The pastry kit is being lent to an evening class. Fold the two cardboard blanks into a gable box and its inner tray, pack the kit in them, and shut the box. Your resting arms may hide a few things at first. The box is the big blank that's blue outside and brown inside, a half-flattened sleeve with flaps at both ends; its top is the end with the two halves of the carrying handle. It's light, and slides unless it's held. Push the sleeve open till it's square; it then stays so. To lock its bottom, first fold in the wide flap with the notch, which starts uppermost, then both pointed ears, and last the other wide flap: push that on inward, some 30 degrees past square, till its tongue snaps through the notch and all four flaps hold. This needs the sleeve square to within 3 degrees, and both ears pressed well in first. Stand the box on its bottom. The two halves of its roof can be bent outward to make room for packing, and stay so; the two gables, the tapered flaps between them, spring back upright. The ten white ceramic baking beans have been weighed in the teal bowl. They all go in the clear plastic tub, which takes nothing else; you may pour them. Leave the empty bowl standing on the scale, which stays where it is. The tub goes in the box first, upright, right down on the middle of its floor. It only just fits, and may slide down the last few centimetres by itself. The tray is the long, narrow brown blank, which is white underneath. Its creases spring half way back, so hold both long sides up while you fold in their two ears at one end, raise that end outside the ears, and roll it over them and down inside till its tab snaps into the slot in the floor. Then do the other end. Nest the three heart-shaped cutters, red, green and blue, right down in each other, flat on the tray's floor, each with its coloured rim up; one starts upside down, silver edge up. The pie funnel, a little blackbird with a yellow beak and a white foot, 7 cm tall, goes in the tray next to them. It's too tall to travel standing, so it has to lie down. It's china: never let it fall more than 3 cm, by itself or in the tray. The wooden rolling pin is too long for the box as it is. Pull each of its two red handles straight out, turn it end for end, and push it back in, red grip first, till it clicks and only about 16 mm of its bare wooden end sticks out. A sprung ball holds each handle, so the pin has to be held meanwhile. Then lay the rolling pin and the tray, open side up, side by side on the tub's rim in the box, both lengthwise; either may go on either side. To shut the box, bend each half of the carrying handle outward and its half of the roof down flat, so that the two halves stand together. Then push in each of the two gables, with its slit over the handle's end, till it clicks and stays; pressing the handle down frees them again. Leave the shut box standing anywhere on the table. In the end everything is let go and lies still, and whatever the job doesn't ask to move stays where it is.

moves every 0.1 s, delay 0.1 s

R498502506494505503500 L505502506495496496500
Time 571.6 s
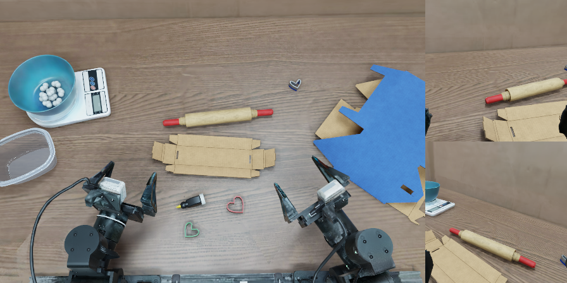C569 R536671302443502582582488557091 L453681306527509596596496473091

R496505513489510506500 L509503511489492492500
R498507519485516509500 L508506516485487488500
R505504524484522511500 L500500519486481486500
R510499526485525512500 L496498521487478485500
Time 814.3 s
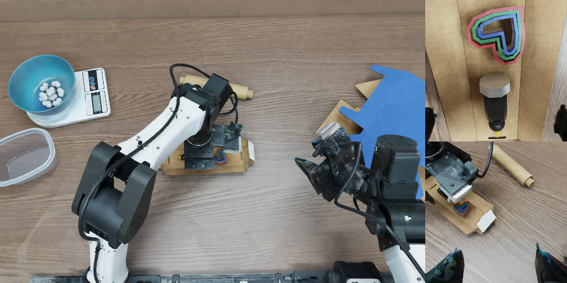C569 R542672311446561557573502568049 L487713327499600497501497400084

L501495502
L501496501
L501497501
L501497501
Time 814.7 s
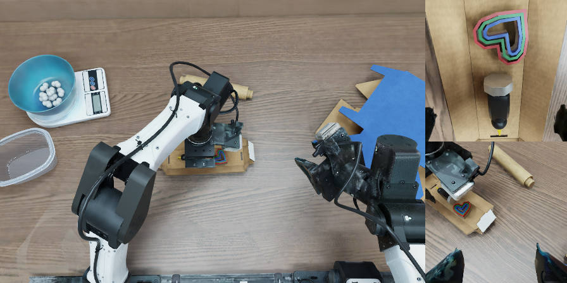C569 R542672311446561557573502568049 L487712327500600498502498400084

L500498500
hold
hold
hold
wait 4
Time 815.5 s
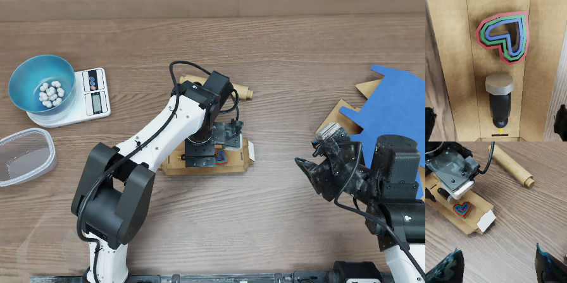C569 R542672311446561557573502568049 L488711327500600498502498400084

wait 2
R490511501501494498506 L496501499500499493495
R480523503501487496506 L492502498501499487495
R479528501499486496500 L491503495500499486494
R476532500500483495507 L490506494498500484494
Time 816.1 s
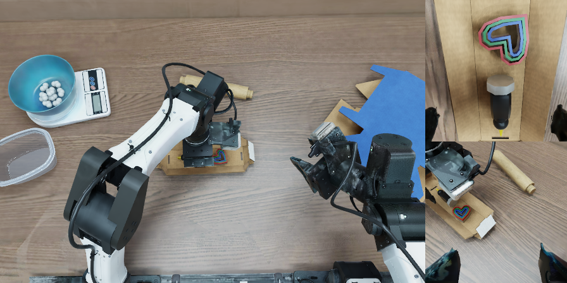C569 R539674312443560556569498572054 L487711328507600501504501400079

R473532502503480495507 L493510492498501480494
R468529503506476494509 L494512491497501477494
R467528503507475494507 L494510490497502476494
R466526504508474493510 L497511490497503475494
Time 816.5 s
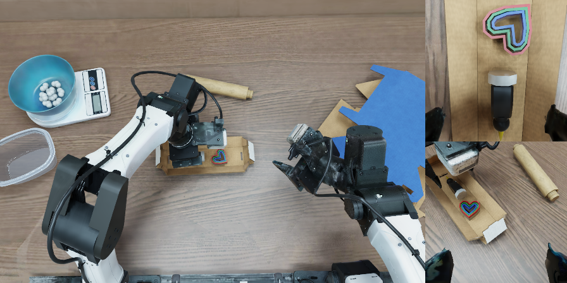C569 R531683315437561548554491584065 L484712327526596503507502400070

R466526504508474493507 L498512488497503474494
R466528503508474493509 L501517487496503476494
R467525504509474494506 L504520486496504478494
R476514503507481496500 L505516488496504484494
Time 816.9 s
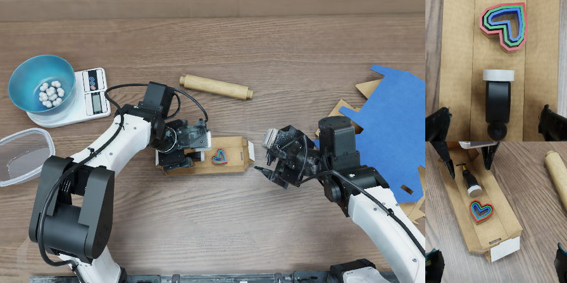C569 R521693317430563535531483594077 L482716326548588504507500400061

R477509505508483497507 L505516490497503490494
R477505507509483498507 L504518495498502494494
R476508507508483498500 L502521495497501496494
R481506504506487498500 L500521493496501498494
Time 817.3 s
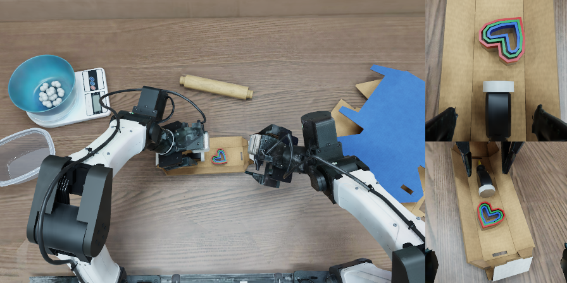C569 R516699318428565526514477596084 L484716327556583505505503400052

R483503504506488499506 L499520491494501499494
R485501505506489499506 L499518491494501499494
R485502505505490500500 L498517492495501499494
R486503503505491500500 L498516492495501499494
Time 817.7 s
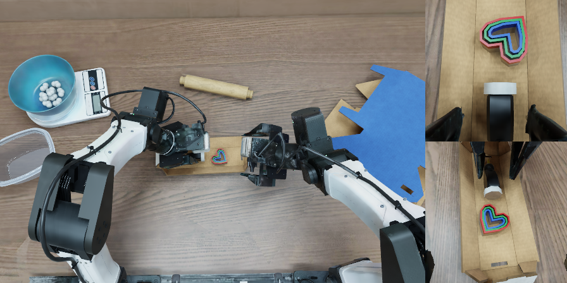C569 R512702319428566521504473596090 L484717327557582505505503400043

R486502503504491500500 L498516492495501499500
R487502503504491499500 L499513493496501499500
R487502504504491499500 L499508496
R489502502503493500500 L499503499
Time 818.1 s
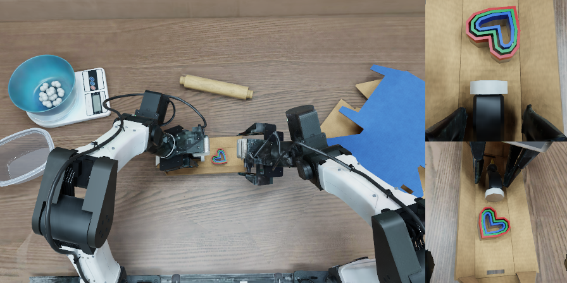C569 R510704320427566519497470595090 L484721325557582501504499400039

R491501500501495500500
R492499500501496501500
R492498500501497501500
R492498500501497501500
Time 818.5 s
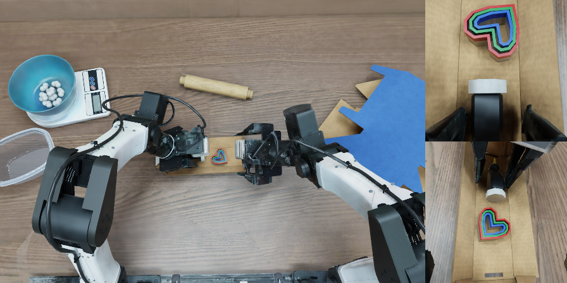C569 R510705320427566518495469595090 L484721325558582501504499400039

R492498500500497501500
R494498501
R496498501
hold
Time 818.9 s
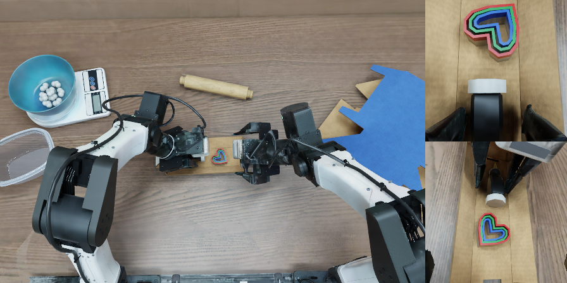C569 R508704320426566516493468595090 L484721325558582501504499400039

L500500500500499500495
L500500500500499500495
L500500500500499500494
L500499501500500500494
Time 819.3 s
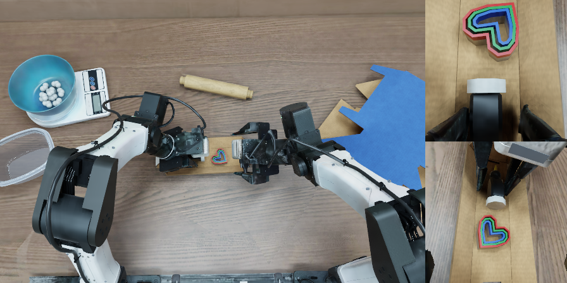C569 R508704320426565516492468594090 L484721325558582501504499400033

L500499501500500500494
L500499501500500500494
L500499501500500500494
L500499501500500500494
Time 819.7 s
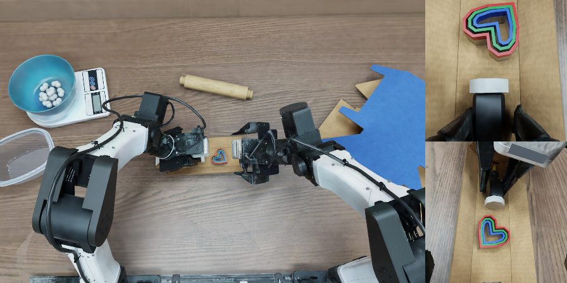C569 R508704320426565516492468594090 L484721325558582501504499400025

L500499501500500500494
L500499501500500500494
L500499501500500500494
L500499501500500500495
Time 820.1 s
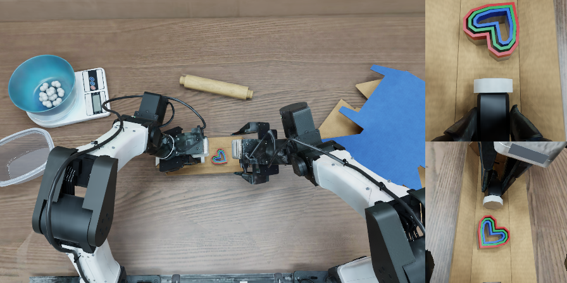C569 R508704320426565516492468594090 L484721325558582501504499400020

L500499501500500500495
L500499502500500500507
L500499502
L500499502
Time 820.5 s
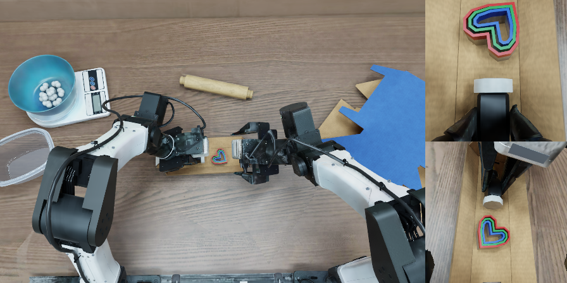C569 R508704320426565516492468594090 L484721325558582501504499400020

L501499502
L501499501
hold
hold
